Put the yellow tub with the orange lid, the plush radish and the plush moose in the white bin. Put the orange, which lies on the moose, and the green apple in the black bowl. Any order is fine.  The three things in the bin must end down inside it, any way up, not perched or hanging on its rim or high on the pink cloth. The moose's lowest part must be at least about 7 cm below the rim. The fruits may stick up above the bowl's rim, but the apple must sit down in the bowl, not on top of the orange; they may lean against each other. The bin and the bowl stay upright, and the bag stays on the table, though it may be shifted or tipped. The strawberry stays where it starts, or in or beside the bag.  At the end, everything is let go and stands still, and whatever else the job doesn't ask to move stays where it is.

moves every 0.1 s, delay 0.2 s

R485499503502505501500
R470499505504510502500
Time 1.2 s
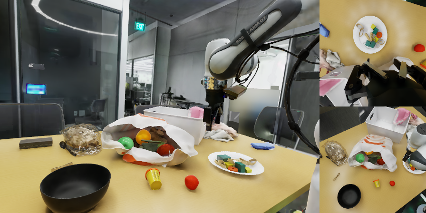C508 R564544422511598516439519423088e610434316

R471499505504509502500
R462499508505511502500
R458499511506513503500
R455498513506515503500
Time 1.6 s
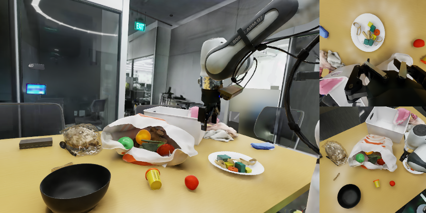C508 R558543422511598518434521428088e609434317

R451498513506516504500
R449499514507517504500
R450499514507516504500
R450499514507516504500
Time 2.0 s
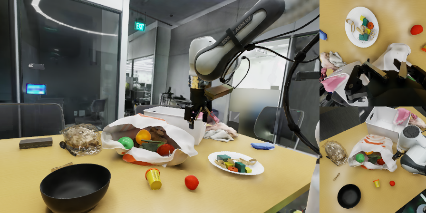C508 R546543424511597522424523439088e603433321

R450499515507516505500
R452498516507516504500
R452498517508516504500
R451498517508516504500
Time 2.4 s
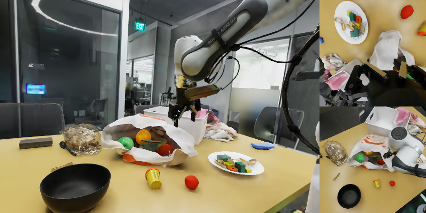C508 R532543425511596526414522454088e597433326

R452499516508515504500
R451499516508515504500
R450498516508516505500
R452498516507515505500
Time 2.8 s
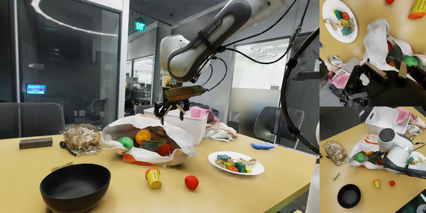C508 R518542428511595531407521469088e590434332

R452498516507515505500
R451498516507516504500
R454498515507516504500
R456506517507515504500
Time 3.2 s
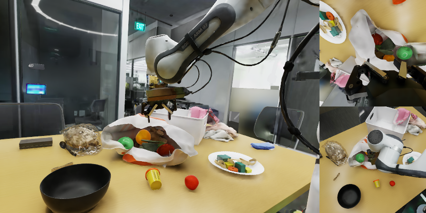C508 R504542431509593536403516484088e583436338

R461512520506514503500
R467516521506513502500
R475514519504510501500
R484515517503507500500
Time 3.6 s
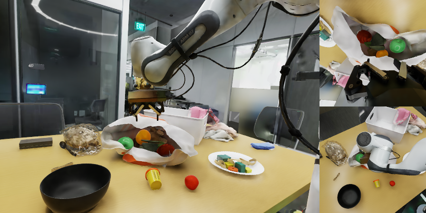C508 R492544434509591540401511498088e576439344

R492513515502504500500
R497512514502503499500
R499510513502502499500
R499508513
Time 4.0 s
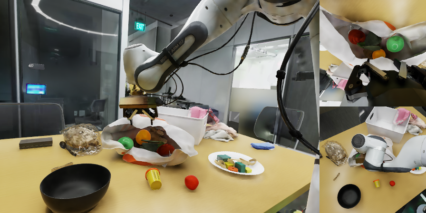C508 R487550437510591541401509505088e571442349

R499507513
R498506512
R498506512
R497506512503501501500
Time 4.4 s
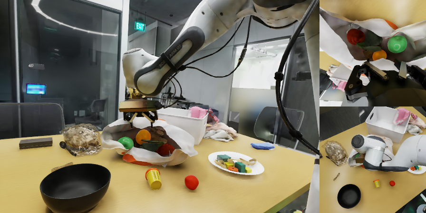C508 R487553439512591540401511506088e569444351

R497504510503501501500
R497502509
R497500507
R497498507
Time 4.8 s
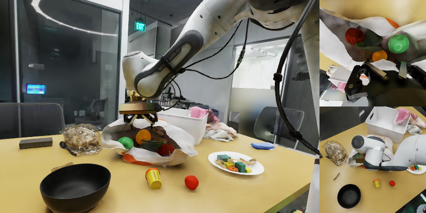C508 R487555440512590541401511506088e568445352

R498498507
R498498506
R499499504
hold
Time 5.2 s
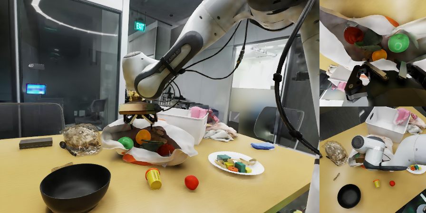C508 R487555441512590542401510507088e568445353

hold
hold
hold
hold
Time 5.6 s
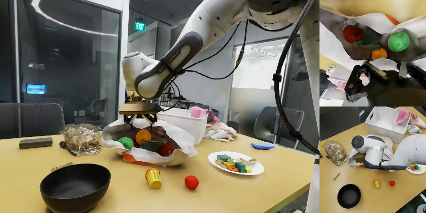C508 R487555442512590543401510507088e567445353

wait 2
R501507504
R502515508
R503522511
R503526513
R502526514499501500500
R502525515
R501524515
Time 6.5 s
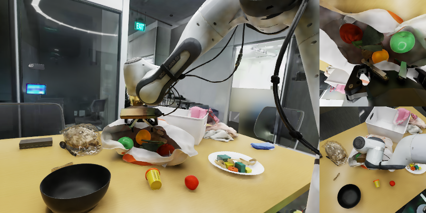C508 R488560445512590543401510507088e566447355

R501523515500501501500
R501519512
R501515510
R500511508
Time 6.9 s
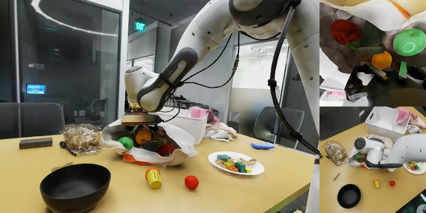C508 R489568449512590542401510508088e563450359

R500509507
R500505506
R501503504
R501502503
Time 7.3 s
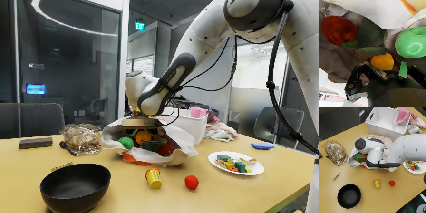C508 R489571450512590542401510508088e561452361

R502502503
R502502503500501500460
R502502503500501500460
R502502502500501500460
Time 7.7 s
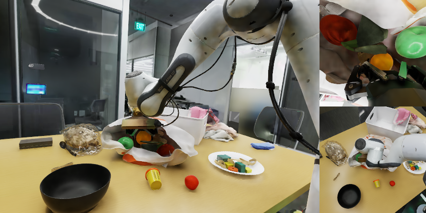C508 R489571451512590542401510508086e561453361

R502503501499500500460
R501502499499500500460
R500502498499500500460
R500502498499500500460
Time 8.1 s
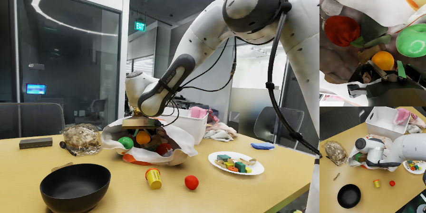C508 R489571452512590543401510509071e561453361

R499501498
R499501498
R499501498
R500501498
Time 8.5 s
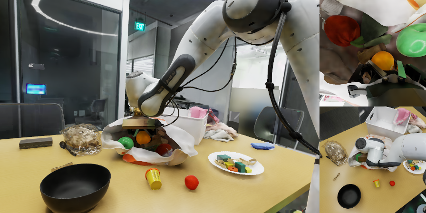C508 R489572452512590542401509509071e561453362

R499485494
R498469490
R497449484
R499430480
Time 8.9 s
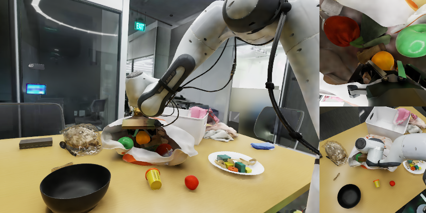C508 R488571452512590542401509509071e562453361

R501421478
R503421477
R505443481
R507466485
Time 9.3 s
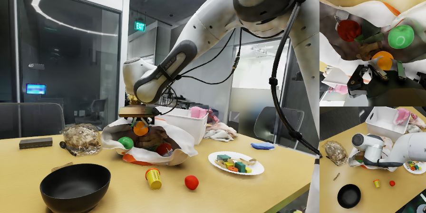C508 R486556448511590543401508509071e565448357

R507485490
R508494492
R507496492
R507495493
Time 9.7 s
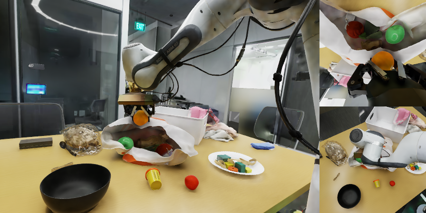C508 R485546446511589543401508509071e568445352

R506494494
R505493495
R504494497
R503496498
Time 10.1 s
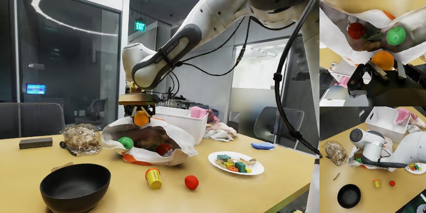C508 R486546445512590542401509509071e568444352

R502498499
hold
hold
R499502501
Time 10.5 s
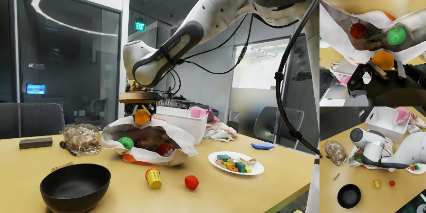C508 R487545444512590542401510509071e569443351

R498501501
R498501501
R498501501
R498501501
R498501501
R498501501
R498501501
R498501502
R498501502
R498501502
R498501502
R494502487498498500490
R489503473496497500490
R488503469496496500490
R488502460495495500490
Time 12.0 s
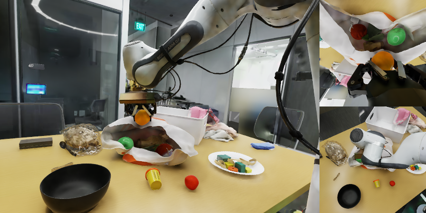C508 R487545443512590541401510508071e569443350

R490501456494495499490
R492500451493495499490
R497497461495496498490
R498497459495496498490
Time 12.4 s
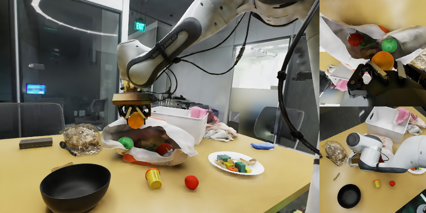C508 R480547433509592537400509503071e568443349

R498497457494495498490
R496498452493494498490
R499497461495495498490
R499497460495496499490
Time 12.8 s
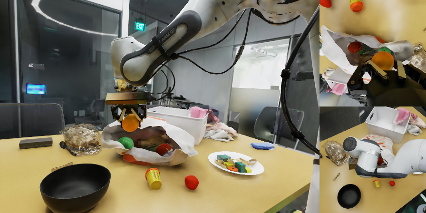C508 R476548421508594532400509498071e568442346

R498497458495495499490
R497498453494495499490
R500497462495496498490
R499497460495496499490
